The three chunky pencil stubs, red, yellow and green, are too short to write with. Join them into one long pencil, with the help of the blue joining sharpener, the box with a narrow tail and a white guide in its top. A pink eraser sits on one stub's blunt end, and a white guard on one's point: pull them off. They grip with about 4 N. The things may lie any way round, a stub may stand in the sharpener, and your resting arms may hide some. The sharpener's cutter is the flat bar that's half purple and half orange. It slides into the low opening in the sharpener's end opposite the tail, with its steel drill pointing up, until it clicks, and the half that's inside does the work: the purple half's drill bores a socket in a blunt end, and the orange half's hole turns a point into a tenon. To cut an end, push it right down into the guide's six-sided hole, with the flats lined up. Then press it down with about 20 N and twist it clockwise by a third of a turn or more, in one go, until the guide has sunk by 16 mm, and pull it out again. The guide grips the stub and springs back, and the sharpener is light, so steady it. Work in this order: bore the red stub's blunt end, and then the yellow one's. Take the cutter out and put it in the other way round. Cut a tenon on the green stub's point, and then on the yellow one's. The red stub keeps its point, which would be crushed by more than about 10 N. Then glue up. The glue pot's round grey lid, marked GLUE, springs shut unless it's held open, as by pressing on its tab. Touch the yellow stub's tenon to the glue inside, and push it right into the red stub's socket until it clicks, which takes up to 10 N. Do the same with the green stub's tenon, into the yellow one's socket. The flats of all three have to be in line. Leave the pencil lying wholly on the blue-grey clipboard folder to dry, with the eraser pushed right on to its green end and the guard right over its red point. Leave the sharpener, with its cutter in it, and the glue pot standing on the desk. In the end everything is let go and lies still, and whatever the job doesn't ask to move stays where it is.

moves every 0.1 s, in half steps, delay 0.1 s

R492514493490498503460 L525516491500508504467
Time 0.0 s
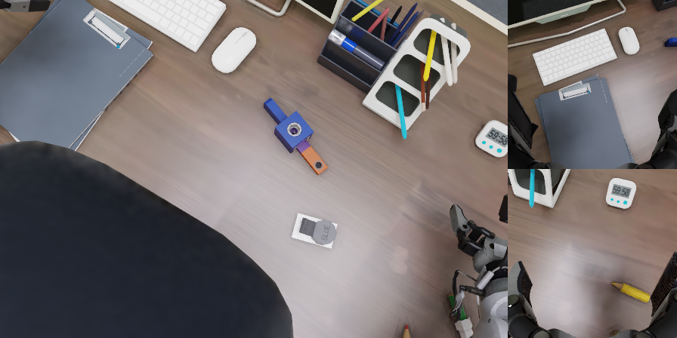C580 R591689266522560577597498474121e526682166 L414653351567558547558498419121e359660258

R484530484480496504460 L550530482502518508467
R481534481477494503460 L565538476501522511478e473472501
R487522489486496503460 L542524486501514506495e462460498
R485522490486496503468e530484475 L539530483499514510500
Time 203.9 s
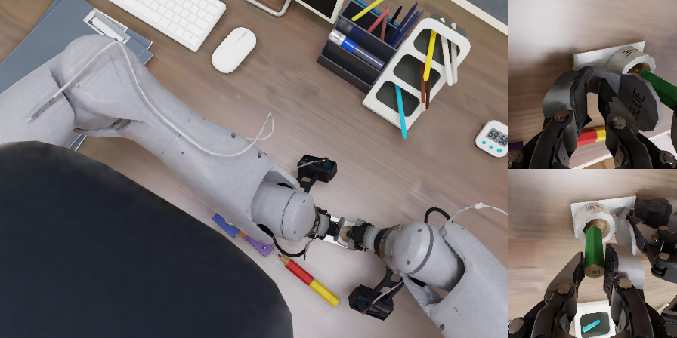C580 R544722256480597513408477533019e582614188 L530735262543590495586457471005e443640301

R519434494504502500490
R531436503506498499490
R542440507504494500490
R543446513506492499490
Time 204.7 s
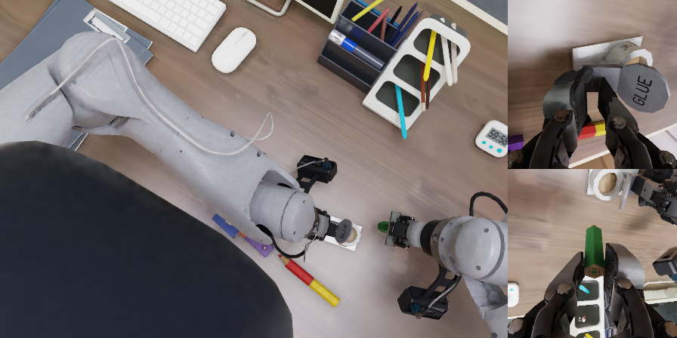C580 R557704260477596517405474517019e582607180 L530733261543590494586457471005e443639302

R539486547512472501490 L506480503
R533490536509482500490 L506482503
R533492536509482500490 L513484502
R536488546510472501490 L516484500
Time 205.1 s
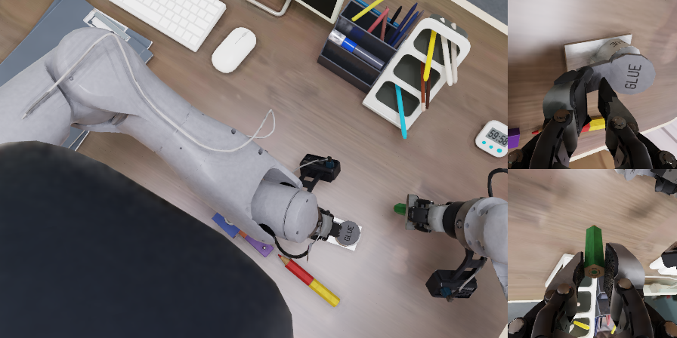C580 R563701267474595520404473500019e582606184 L531730261543590494586457471005e443638303

R533490536508484498490e497486536 L513488502
R513498516 L505464504502500499540e506470511
L500438504502502499540e502454520
L502424504504506498529
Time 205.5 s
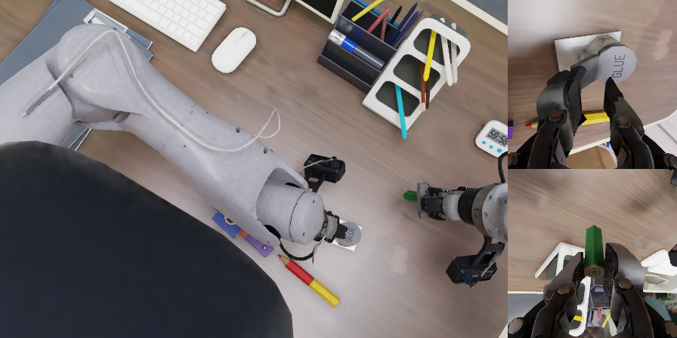C580 R567700272473594521404474490019e581604188 L532725260543590494586457471026e445635303

L499440498506518499510
L498452488510532497500
Re496486509 L495472487512538498500
Re497484511 L494484485512538498500e526440497
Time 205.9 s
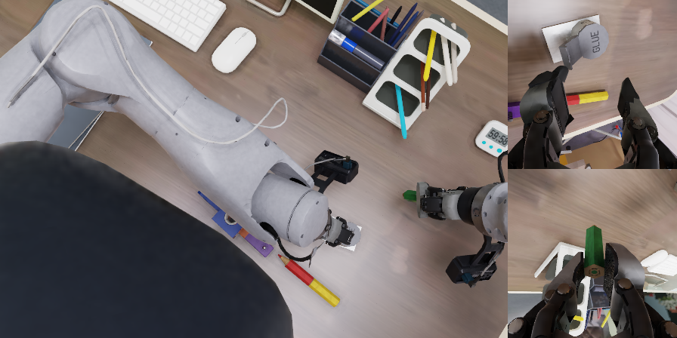C580 R567700272472594521404474490019e581604189 L532714258543590491579458456046e446625306

L492492486514536497500e527442492
L492494489515536499500
L492498486513538500500
L495500487514538497500
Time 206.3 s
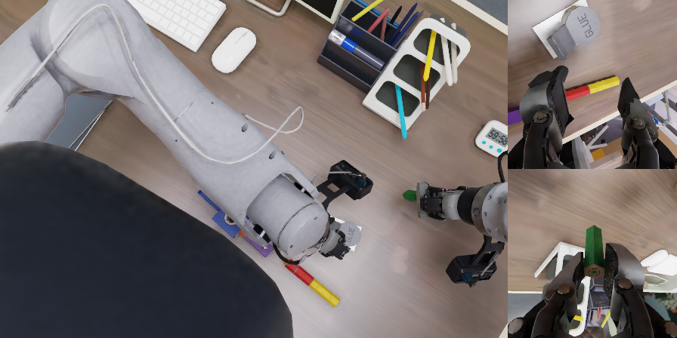C580 R567700272472594521404474490019e581602190 L530713254541590486563461433046e450615305

L494502489514536497500
L493504488513536500500
Re496486509 L494504485513536500500
Re497486511 L496504488514536497500
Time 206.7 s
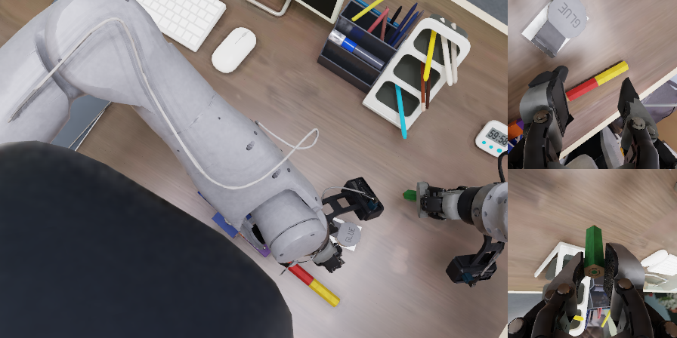C580 R567700273472594521404474490019e581602190 L529713250539591483542466416046e455609301

L494504489514536497500e514486488
L493504488512536498500e512490489
L496502484511536499500
L495504487512536498500
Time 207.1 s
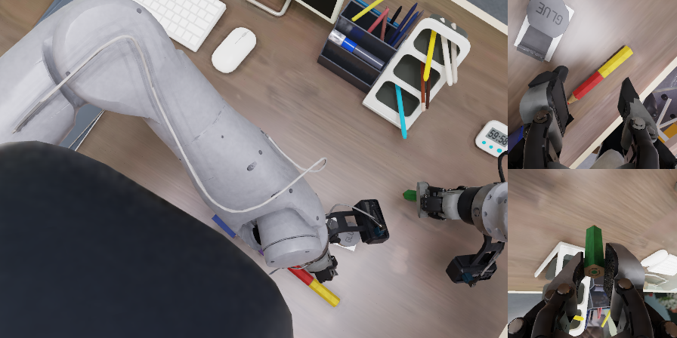C580 R567700272472594521404474490019e580600191 L527714246535592480517473405046e458606298

L496504488514536497500
L496504488514536497500e511498487
L498504488514538497500e509504491
Re498488508 L497504481511536499500
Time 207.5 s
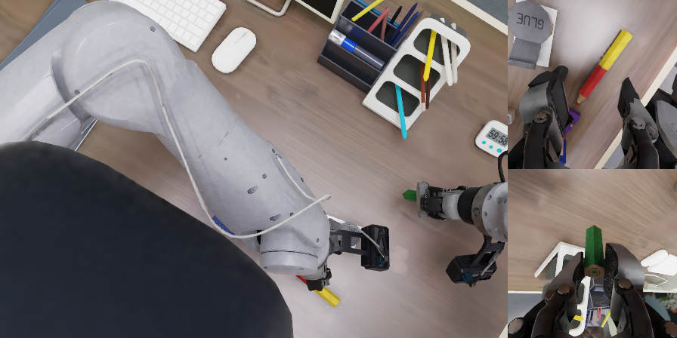C580 R567700272472594521404474490019e580600191 L526715243531593480490482402046e462603294

Re496488509 L496504480511536499500
L497506486512536498500
L498510488514536497500e509516491
L500514487512536498500e505526497
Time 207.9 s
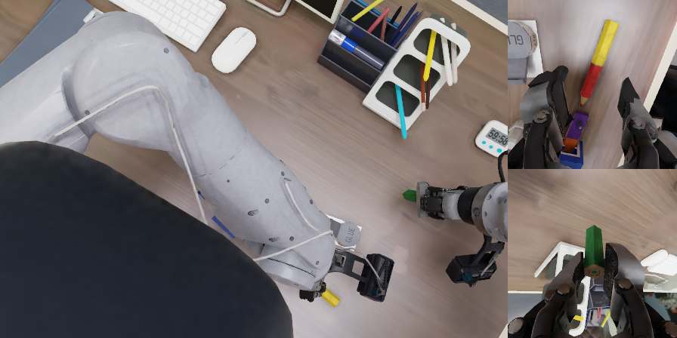C580 R567700272472594521404474490019e580599192 L525716239526594480464490407046e465602290

L501520477508534498500
L501526477510534497500
L500534484508524498500e507540492
L503532494504512500500e497554506
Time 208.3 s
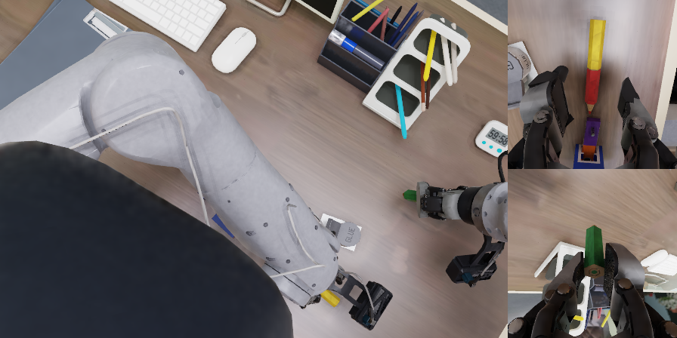C580 R567700272472594521404474490019e580599192 L524721234523595481442497419046e468606287

L505528493
L505520493499502498500
Re497490506 L504518495
Re498490508 L504516498502502499500e490540510
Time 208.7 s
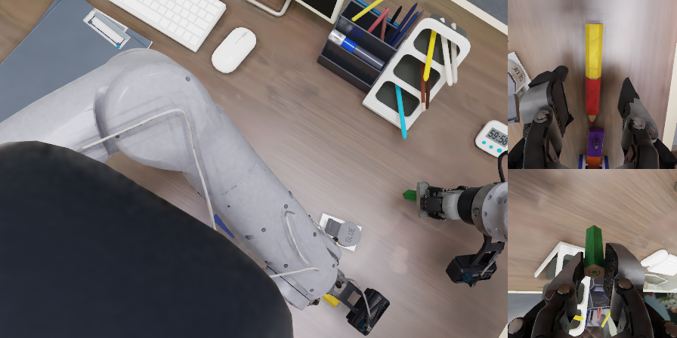C580 R567700273472594521404474490019e580599192 L525726233522596481439498421046e467614287

L504512498e484546513
L503510494497500499500
L504508495
L504510500
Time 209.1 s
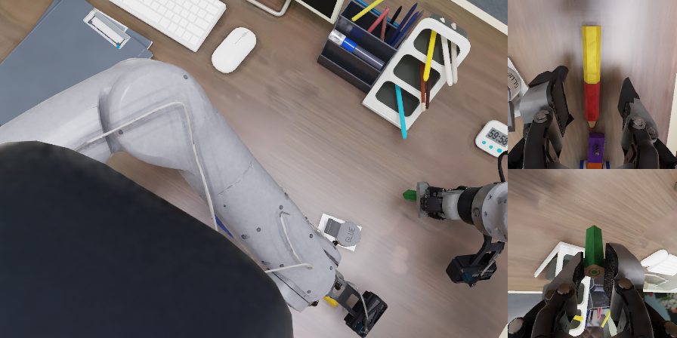C580 R567700272472594521404474490019e579597193 L525729232522596481437499422046e466620288

L502510499500502500500e488532507
L503506501e489528508
hold
L503498501
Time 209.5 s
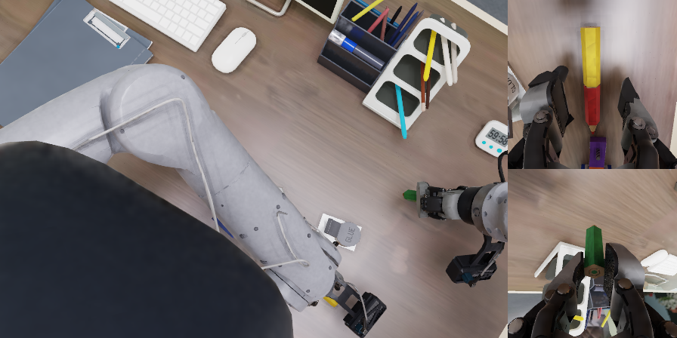C580 R567700272472594521404474490019e579597193 L525730232522596481436499423046e465624288

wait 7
L506520499
L512540498
L512554496
L511554492e490566478
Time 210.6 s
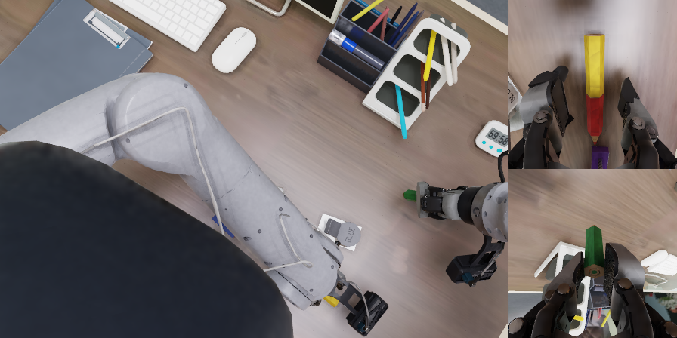C580 R567700272472594521404474490019e579597193 L527735232522595480436499423046e465627287

L505534493503498501460e487552489
L499514494498496501460
L500500500500500500467
L499500503500500500481
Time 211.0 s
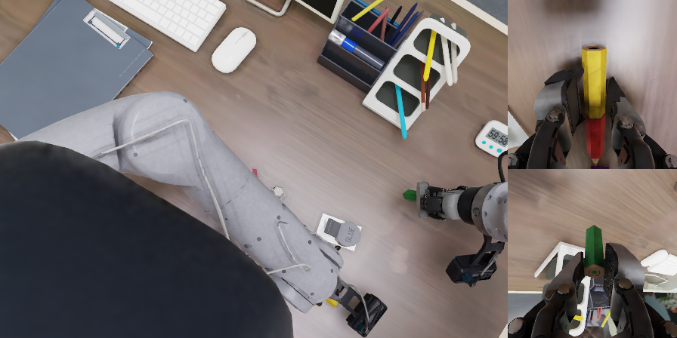C580 R567700272472594521404474490019e579597193 L528740231522596481437500423020e464635285

L501502502500500500481
L501502502500500500481
L501500502
L499498503
L499468503497498495490
L501438502494494489490e470492546
L504422503493494488490e462492552
L502450499494496494490
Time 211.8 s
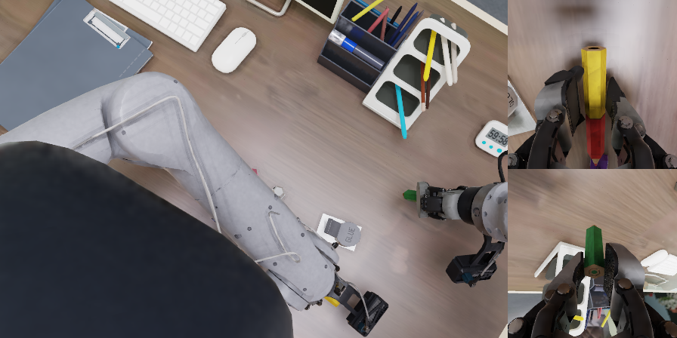C580 R567700272472594521404474490019e579597193 L528733231527594480439501421020e460633290

L491454512495496491490
L482446530493494488490
L478438539492494486490
L474456548493494488490
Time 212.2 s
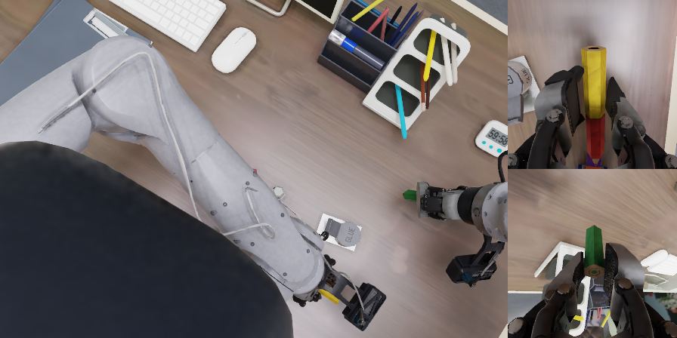C580 R567700272472594521404474490019e579597193 L526722234535591476442501419020e453630299

L465476558494496489490e424498553
Re497492506 L461488567497494490490e416502550
Re497492506 L474492539496496493490
R475494513497502506490 L473494538494496494490
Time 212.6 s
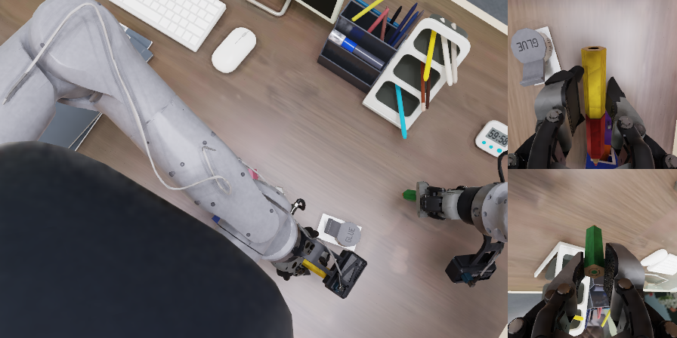C580 R567700273472594521404474490019e579597194 L520717245543587475445502416020e439628309

R450488529496506514490 L465494549496496493490
R437486539497506515490 L458498569496494493490
R458492523499502510490 L471498543
R458492523499502510490 L470498546498496496490
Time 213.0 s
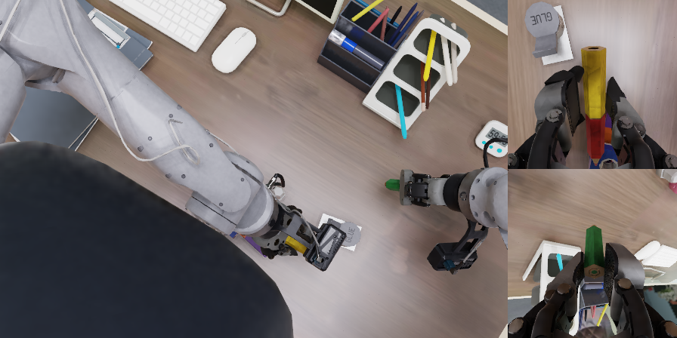C580 R558698278465591521406466494019e578596198 L514716255548584473448502415020e427626314

R446490530498506513490 L466492550496498493490
R434486538497508515490 L458496569495496491490e412498514
R458492523497504511490 L472498545499496494490e438504507
R461494524498504508490 L473498542497494495490
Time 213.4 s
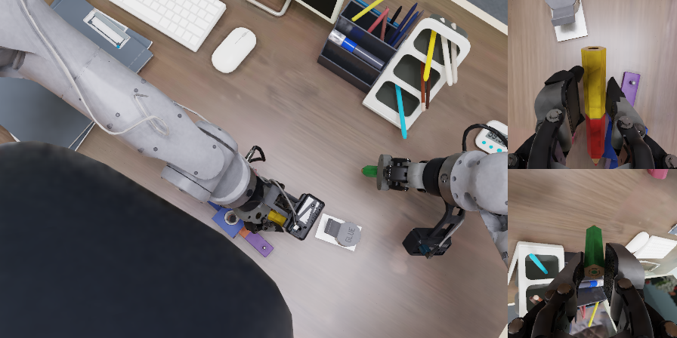C580 R548695283458588521410457499019e577597203 L507714265552580472449503414020e414625317

R448490530498506513490 L468492547494498494490
R432486539497506515490e495522528 L458496569496494493490
R456492524499504510490e498520517 L473498547499496494490
R454492525498504513490 L471500543497496495490e447500495
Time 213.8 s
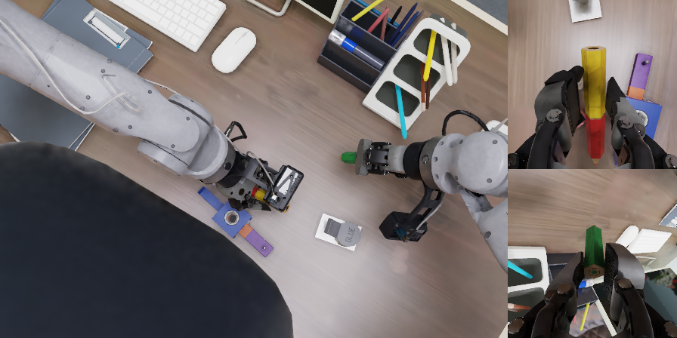C580 R539693289452585521413450503019e576599208 L502713274557577471452502412020e402623317

R446490530496506514490 L466496550496496493490e438500490
R436488537497506515490 L458496570496492493490
R456492524499504510490 L473498547497496495490
R458494523499504510490 L473498547497496495490
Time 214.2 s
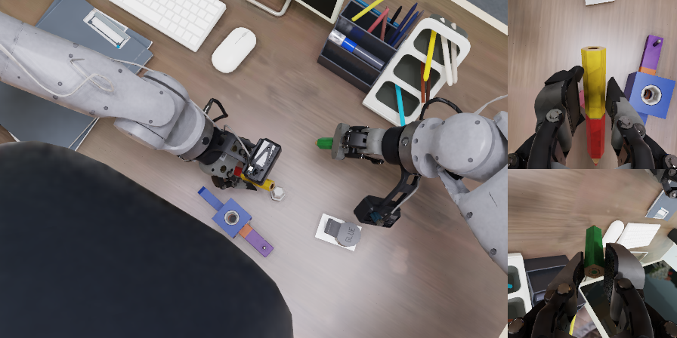C580 R528691295445581522419442508019e574602212 L495712283562573470454502411020e391622315

R446488531498506513490 L467496552496496493490
R433486536497506515490 L458498573496492493490
R456492524497504511490 L471500547498496496490
R456494524497504511490e492524518 L471500547498496496490e467502486
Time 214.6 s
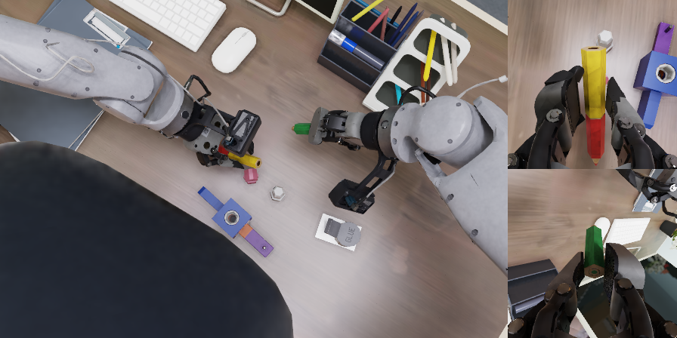C580 R519689300439576523424436512019e572604217 L489711293566568469457502410020e383620313

R448490530498506513490e489528522 L467494552496496493490e461504483
R430484535498506517490 L458496573496492493490
R456492524498504513490 L473498547497496495490
R456494524499504510490 L473500547499494494490
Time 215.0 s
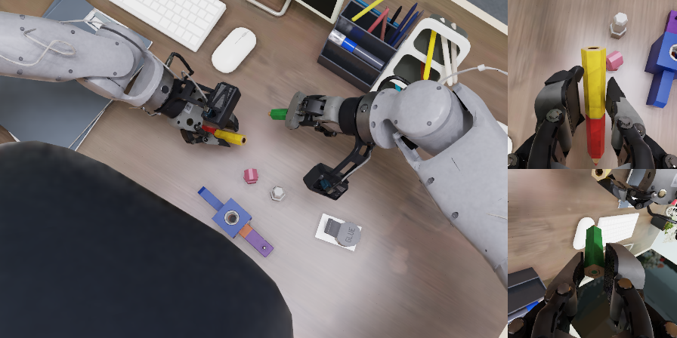C580 R509686306434571524431430516019e570608222 L483709303570564469459501409020e377620311

R446494530498506513490 L467496552496496493490
R433492532497506515490 L458498566497494495490
R455498522497504511490 L473498547498496496490
R466508516 L477500537498496496490
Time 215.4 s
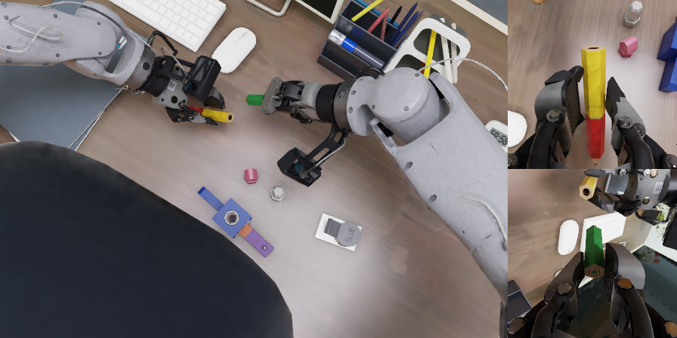C580 R499685312429565526438424520019e566611226 L477708313574560469461501408020e374619309

R469514514 L480498534497496495490
R467516511499500503490 L478500535
R473512508 L483500527499498498490
R479510507 L487500523e494510494
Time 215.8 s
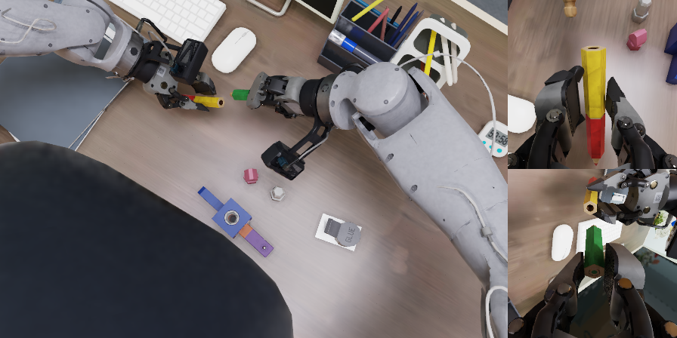C580 R493687314428564526439423520019e563614230 L473707319576557470463500407020e372619308

R481508508499502503490 L487500518499498498490e494510494
R485506506 L490502515
R488506504 L491502512
R490504503 L492502511499500498490
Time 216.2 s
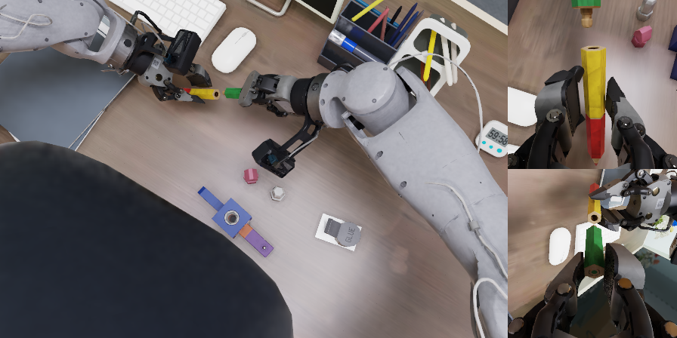C580 R490689316427563527440423521019e562615232 L471707322578556470464500407020e372620308

R490504503 L492500511
R488504504 L491504509
R490504503e496514502 L495502507
R494502501e500514500 L496502505
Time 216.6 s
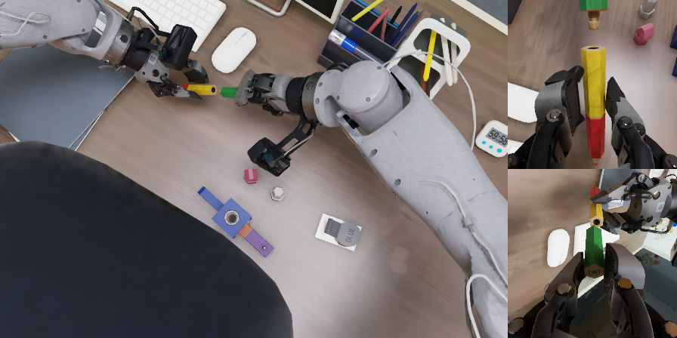C580 R488689316428564527440423521019e561616232 L470707324578555470464500407020e372620308

hold
hold
hold
hold
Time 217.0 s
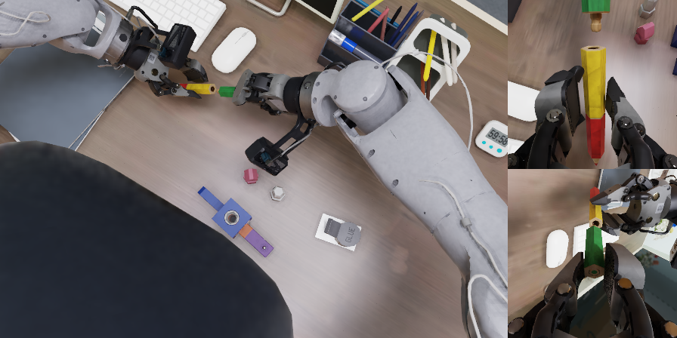C580 R488689317427563527440423521019e561617232 L470707324578555470464500407020e372620308

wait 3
R497502504
R494502506498500501490
R489502508
R487502509498498501490
R486506508
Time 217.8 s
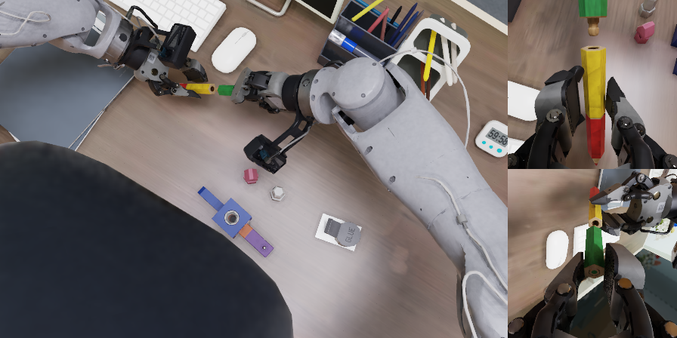C580 R487690318427563526441423522019e560618233 L470707324578555470464500407020e372620308

R485510506
R484512504
R484512504
R484512504
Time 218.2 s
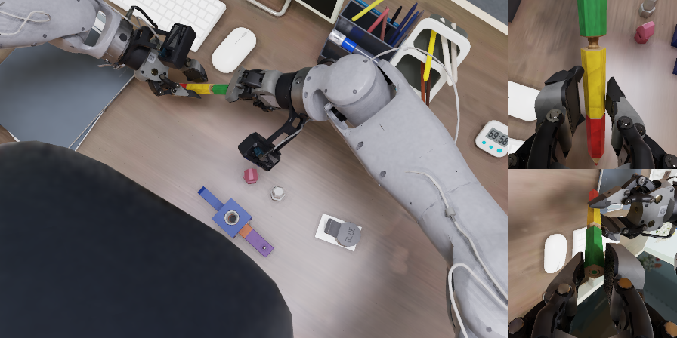C580 R484692319427563525441423522019e558620235 L470707324578555470464500407020e372620308

R484512504
R482512505 L504498498
R481512503 L507494496
R483512502 L508492493
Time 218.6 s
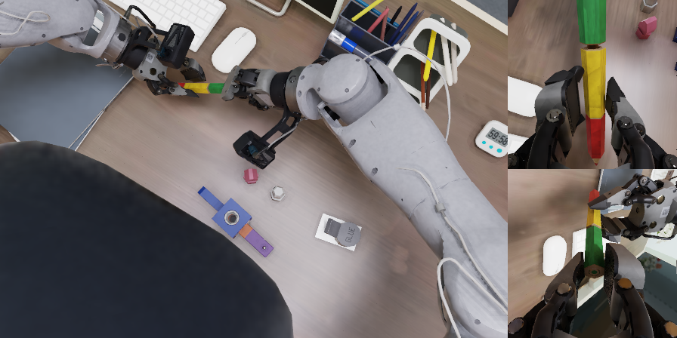C580 R482694320427563525441423522019e556621237 L469708325577556471464500407020e372620308

R485510501 L508492493
R482512501 L510490493
R484512500 L514490492
R500500500 L516486491497500495490
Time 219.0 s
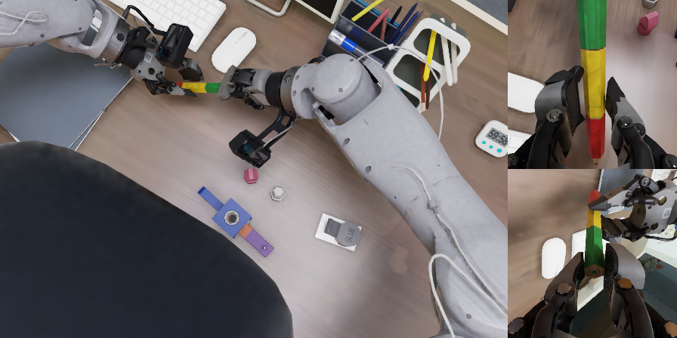C580 R481695321427563526441423522019e555622237 L467709326577557471465500406020e371620307

R500500500 L518484488497502495490
L518484490497502495490
R496502502 L516486491
R496502500 L516486491
